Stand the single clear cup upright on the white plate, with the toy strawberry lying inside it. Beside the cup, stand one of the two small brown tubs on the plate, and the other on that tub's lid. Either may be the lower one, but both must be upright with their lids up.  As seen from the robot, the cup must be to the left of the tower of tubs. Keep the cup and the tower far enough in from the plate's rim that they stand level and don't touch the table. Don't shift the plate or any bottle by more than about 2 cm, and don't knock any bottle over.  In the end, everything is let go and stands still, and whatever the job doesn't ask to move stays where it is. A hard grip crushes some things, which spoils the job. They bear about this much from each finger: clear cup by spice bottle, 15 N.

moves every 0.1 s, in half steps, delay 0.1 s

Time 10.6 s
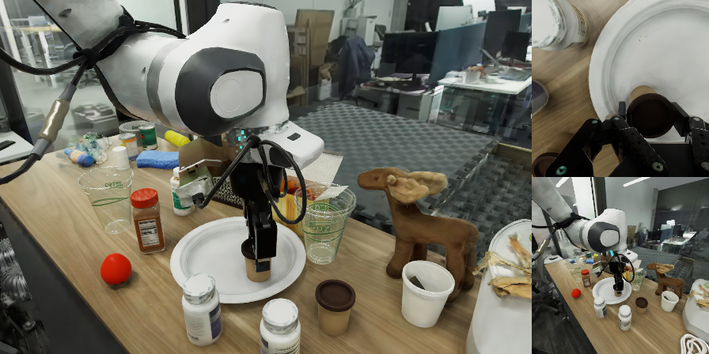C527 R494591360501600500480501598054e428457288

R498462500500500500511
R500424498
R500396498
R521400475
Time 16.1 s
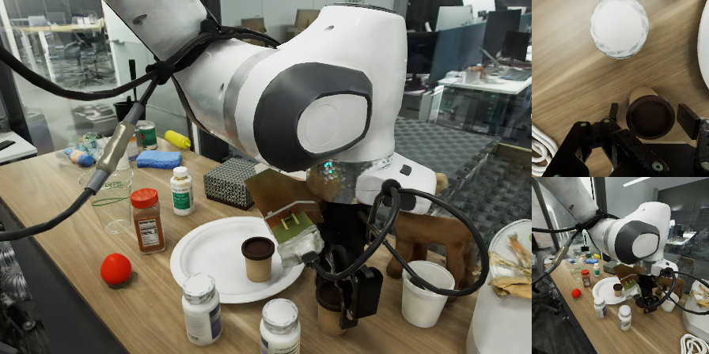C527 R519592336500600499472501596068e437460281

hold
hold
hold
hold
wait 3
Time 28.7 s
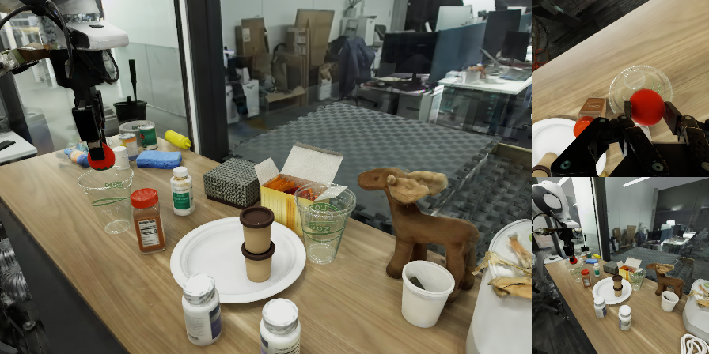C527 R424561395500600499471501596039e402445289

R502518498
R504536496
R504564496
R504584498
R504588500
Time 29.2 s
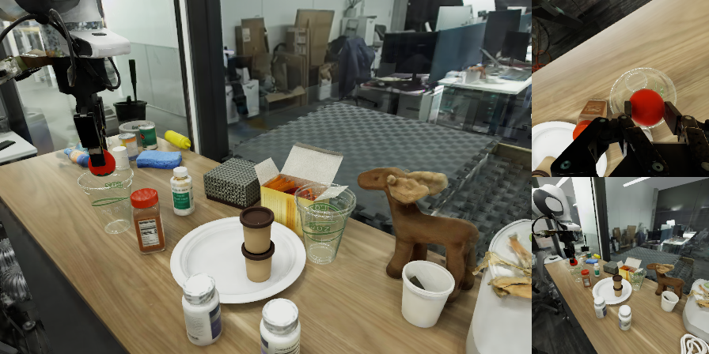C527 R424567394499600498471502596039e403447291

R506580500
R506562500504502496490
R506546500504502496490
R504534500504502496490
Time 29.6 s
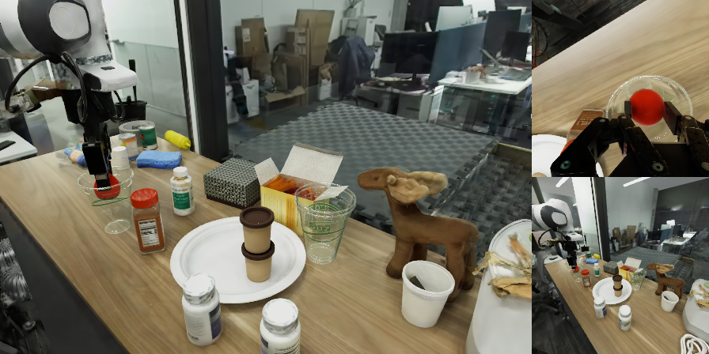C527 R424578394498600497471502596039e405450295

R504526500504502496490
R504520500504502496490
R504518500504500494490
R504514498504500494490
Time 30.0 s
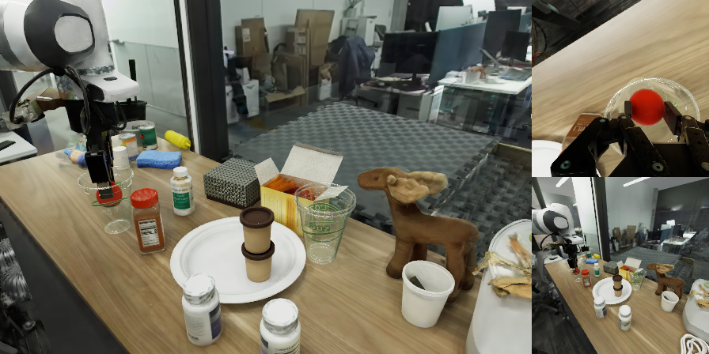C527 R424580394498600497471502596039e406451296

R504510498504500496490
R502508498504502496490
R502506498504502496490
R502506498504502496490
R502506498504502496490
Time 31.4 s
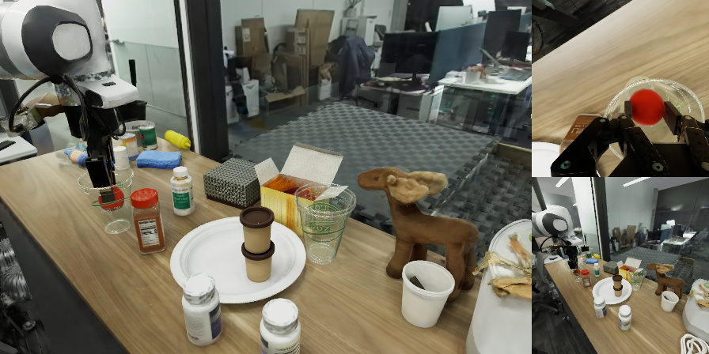C527 R424582394500600499472501596039e405451297

hold
hold
hold
R500500500500498500514
R500500500500498500507
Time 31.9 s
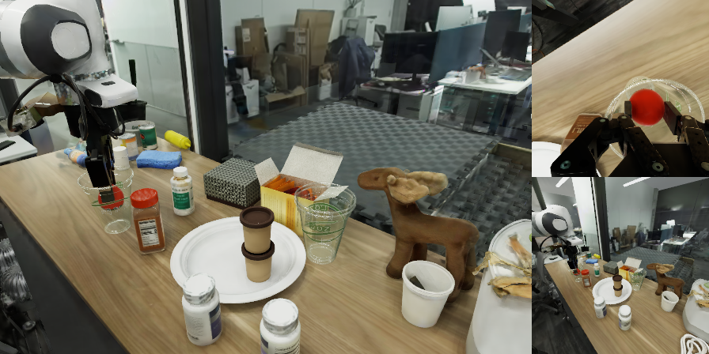C527 R424582394500600499472501596039e405451296

R500494500500500500507
R500488500
R500484500
R500480498
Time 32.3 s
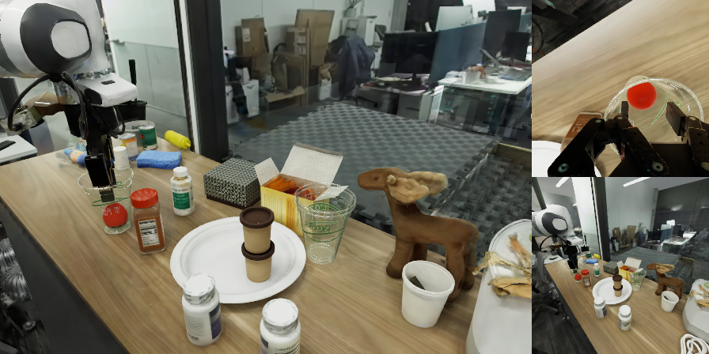C527 R425581394501600500472501596045e405450296

R498478498
R498480496
R496478494
R494478492
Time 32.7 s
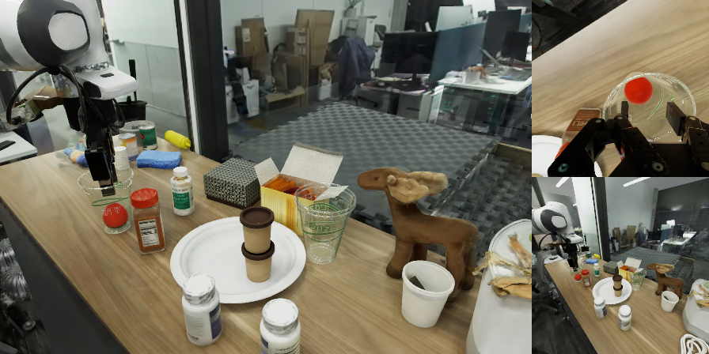C527 R425578395501600501472500596045e404450295

R494480492
R494480494
R492480494
R492480494
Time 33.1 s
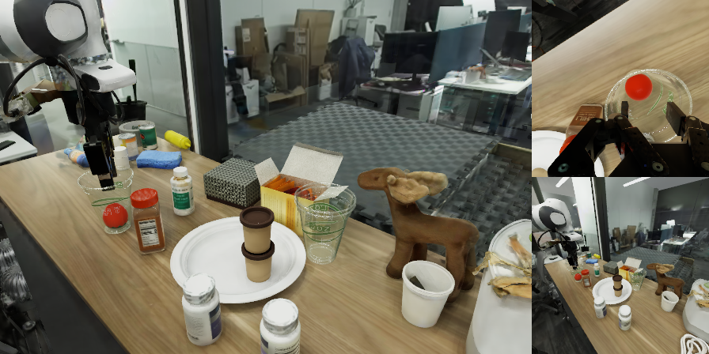C527 R426576395502600501472500596045e404449294

R490486496498500504511
R490492496498500504511
R490502496498500504508
R490510496496500506500
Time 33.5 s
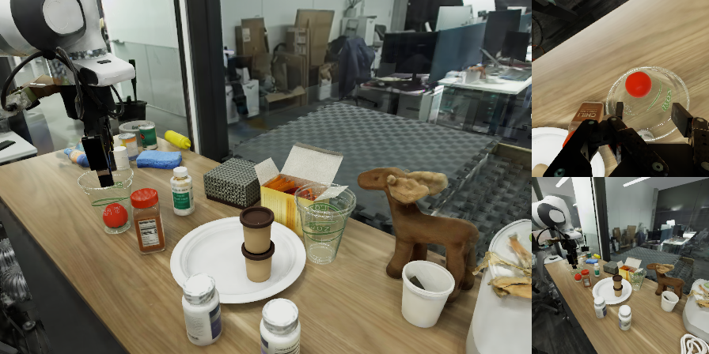C527 R426574395503600501472500596057e403448293

R490512496
R490516498
R492520500
R492522502
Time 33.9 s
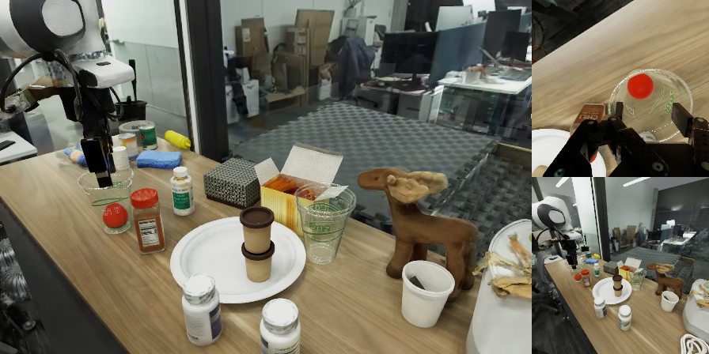C527 R425575394502600500472500596057e403448293

R492524504
R494526506
R494528508
R496528510
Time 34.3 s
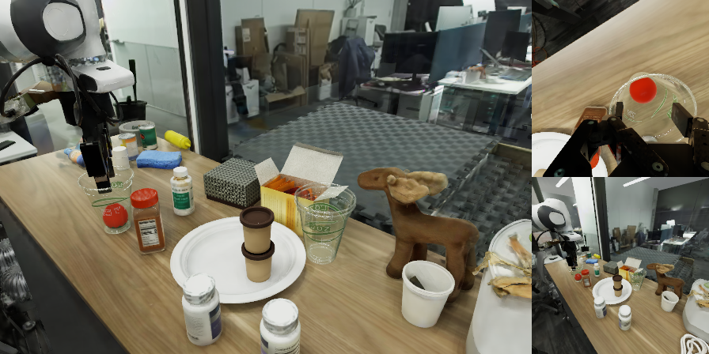C527 R425576393502600499472502596057e404448294

R495528512
R497528512
R497530512
R497530512
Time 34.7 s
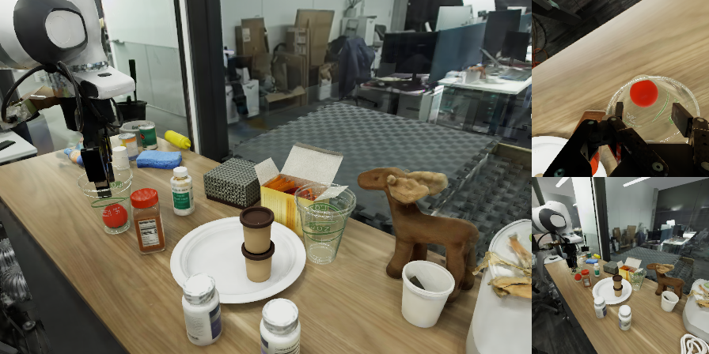C527 R425579393501600499472502596057e404449295

R497530512
R498534510
R498538508
R498542508
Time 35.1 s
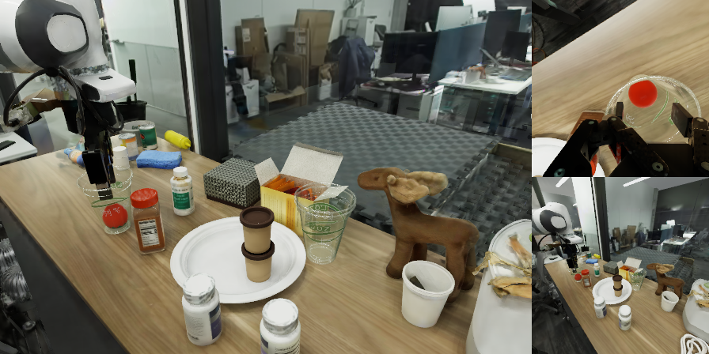C527 R425580393501600500472501596056e404449295

R498540506
R500500500500500500500
hold
hold
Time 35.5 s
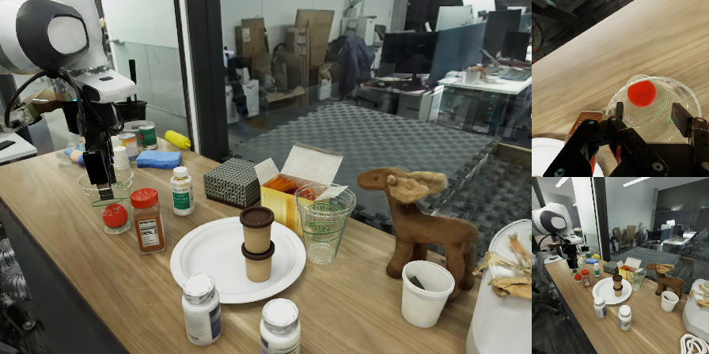C527 R425580394501600500472500596056e404449294

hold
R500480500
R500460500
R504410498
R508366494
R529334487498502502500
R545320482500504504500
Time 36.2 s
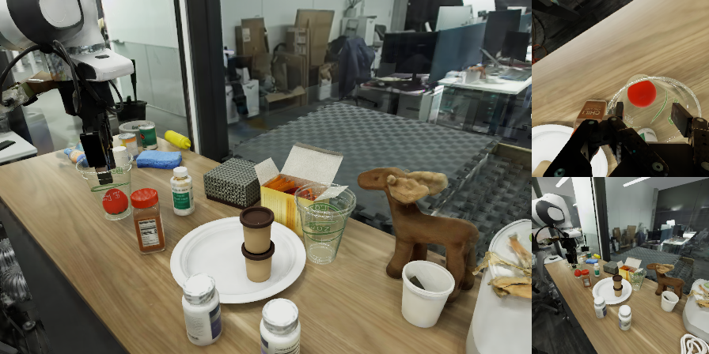C527 R427566393504600500473501596056e402445289

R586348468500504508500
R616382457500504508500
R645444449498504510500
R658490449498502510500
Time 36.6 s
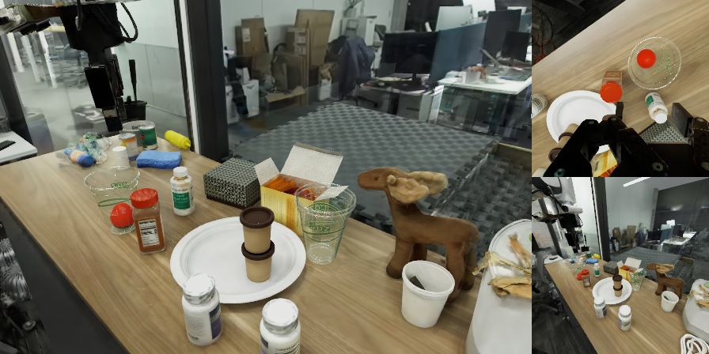C527 R443544387505600500477501597056e401441280

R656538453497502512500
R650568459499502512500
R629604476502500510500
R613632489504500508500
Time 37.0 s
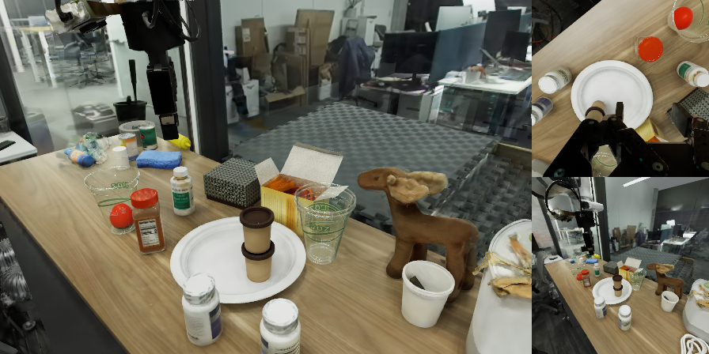C527 R467549375504600498480503598056e407442280

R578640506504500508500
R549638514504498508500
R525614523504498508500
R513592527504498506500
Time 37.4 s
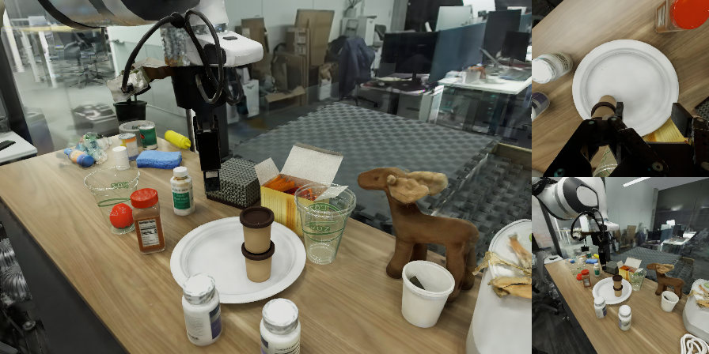C527 R477569372502600497481503598056e414448286

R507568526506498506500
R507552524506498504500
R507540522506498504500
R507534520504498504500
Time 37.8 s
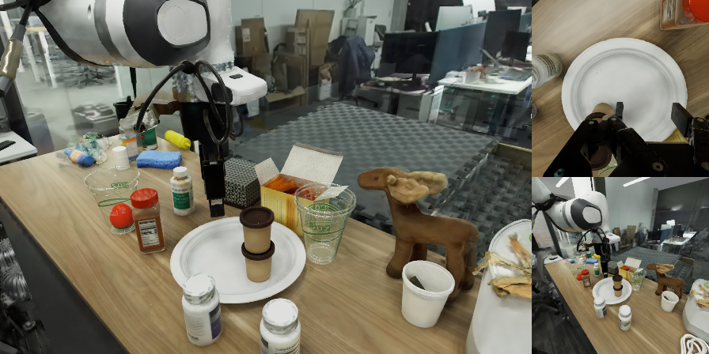C527 R477577373502600498481503598056e417451290

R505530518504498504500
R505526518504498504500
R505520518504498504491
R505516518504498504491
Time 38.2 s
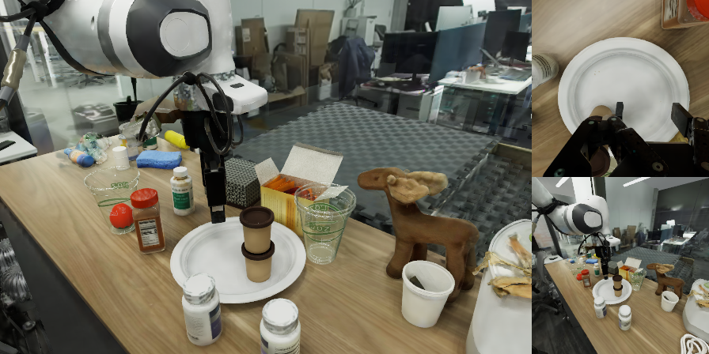C527 R477579373502600498481503598054e418452291

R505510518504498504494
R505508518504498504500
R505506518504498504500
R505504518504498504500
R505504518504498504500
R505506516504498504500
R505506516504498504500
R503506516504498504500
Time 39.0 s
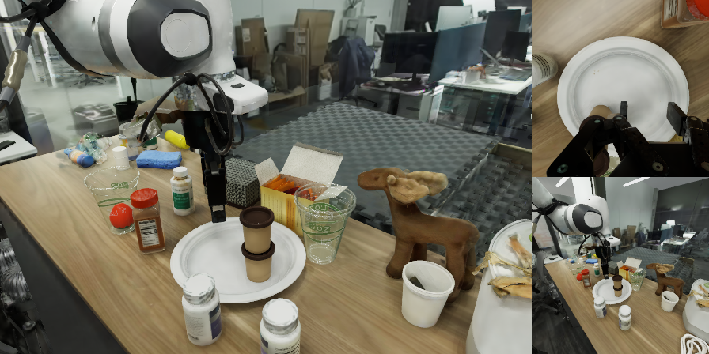C527 R477579374502600498481502598047e418452291

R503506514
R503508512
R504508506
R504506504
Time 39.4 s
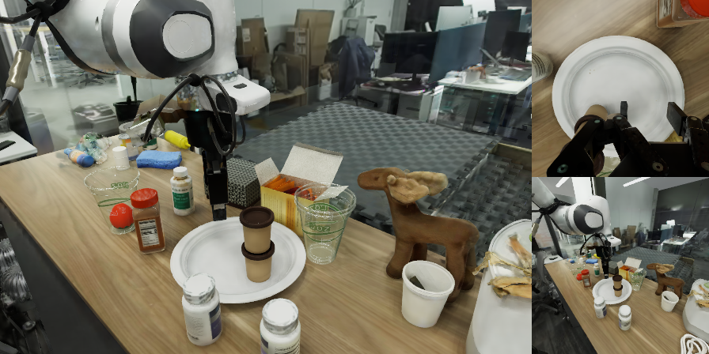C527 R477579376500600499480501598047e418453291

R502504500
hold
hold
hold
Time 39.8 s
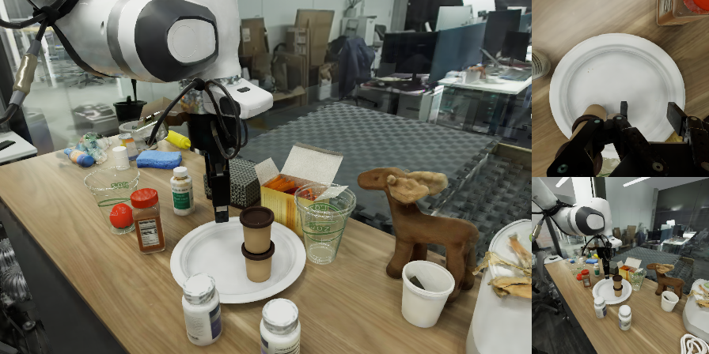C527 R478580376500600500480500598047e419453292

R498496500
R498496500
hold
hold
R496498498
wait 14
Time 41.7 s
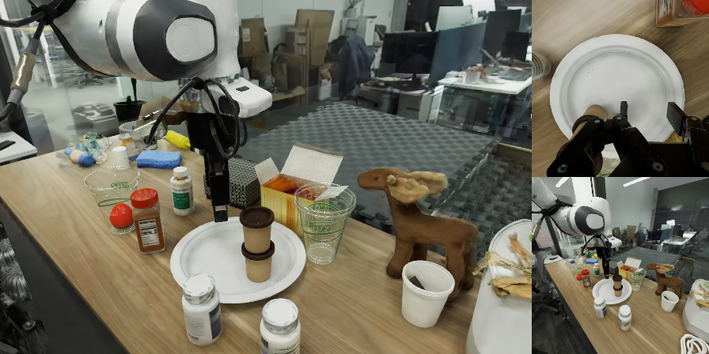C527 R478580376500600500480500598047e419453292

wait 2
R500480502500500500509
R498462504500500500509
R459442516500500500506
R419432528
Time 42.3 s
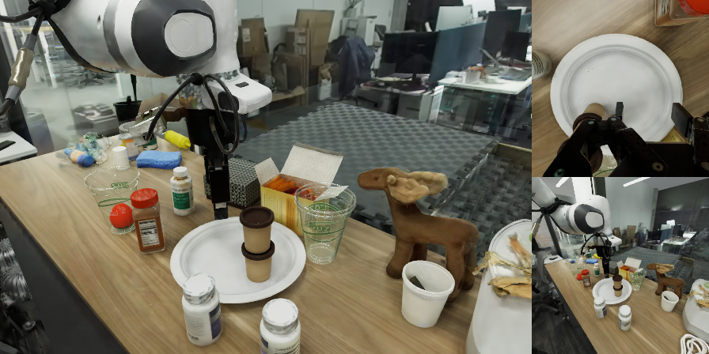C527 R477577376501600500480500598057e418452291

R374436542
R344444549
R330452550
R330458548
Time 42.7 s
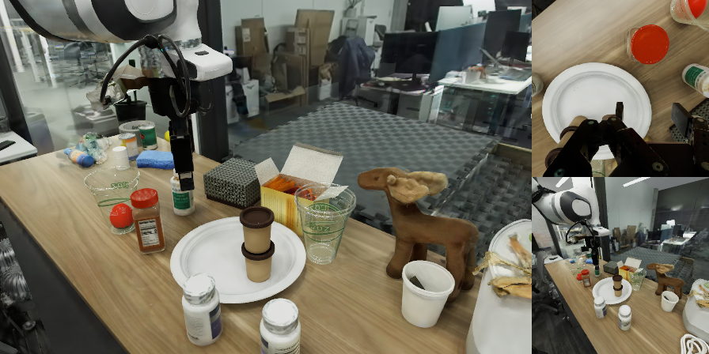C527 R457567385500600501479499598057e410447289

R348464541
R366466536
R399480527
R421490522
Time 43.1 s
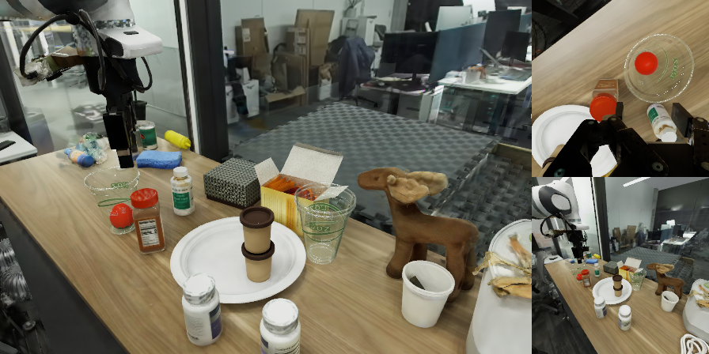C527 R434562393499600501479498598057e403445288

R455506512
R478518503496502498500
R496518500
R504514500
